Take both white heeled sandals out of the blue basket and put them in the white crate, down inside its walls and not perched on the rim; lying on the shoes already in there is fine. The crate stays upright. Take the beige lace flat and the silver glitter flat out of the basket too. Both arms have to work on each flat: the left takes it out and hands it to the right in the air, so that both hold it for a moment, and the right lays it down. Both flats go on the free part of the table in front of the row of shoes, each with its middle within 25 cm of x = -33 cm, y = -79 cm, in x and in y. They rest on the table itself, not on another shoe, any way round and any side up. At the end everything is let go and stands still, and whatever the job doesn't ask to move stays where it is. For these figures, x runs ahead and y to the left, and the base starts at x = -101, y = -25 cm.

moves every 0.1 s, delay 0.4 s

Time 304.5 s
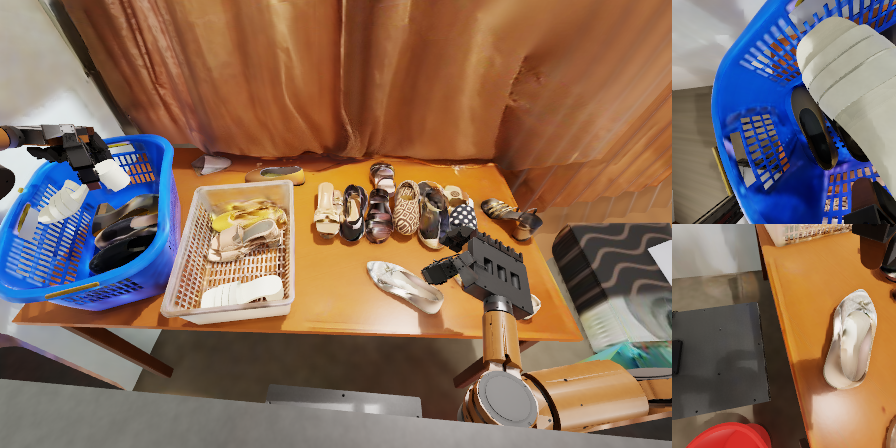C550 R556648342448583522424468443102e621630274 L339625398518591462442541570036e310600295 E504550

L514500501500502500500
L527500501500505500500
L545499502500508501500
L559499503500509501500
L563498504500510501500
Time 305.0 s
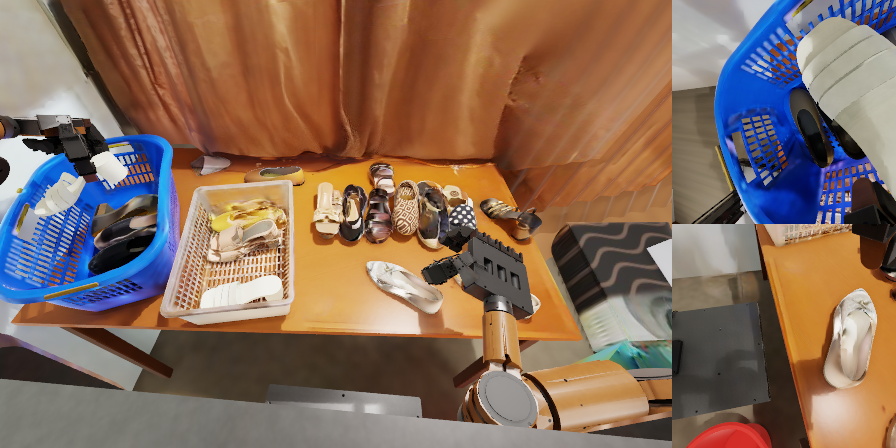C550 R556648342448583522425468443102e621630274 L339622400518591463442541571036e310597299 E504550

L564499504500511501500
L563499503501511501500
L563498503501510500500
L563498499500510500500e536511530
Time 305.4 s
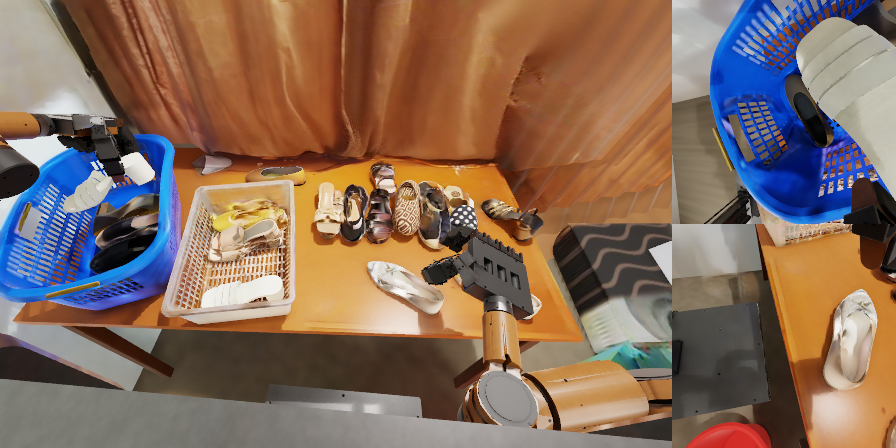C550 R556648342448583522424468443102e621630274 L363622401512591460451540578036e316599309 E504550

L562498495500510501500e539511527
L562498489500509500500
L560498485500508500500
L558500480501508501500
